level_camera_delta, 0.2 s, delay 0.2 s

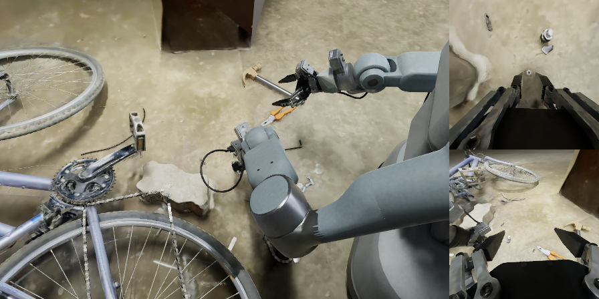R 163 805 771, -80 55 24, 29 0 96, 101. L 50 1023 609, -16 95 27, 87 1 49, 25. Camera 1052, 0 83 56, 100 0 0

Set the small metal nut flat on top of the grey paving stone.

L499512502500499500501
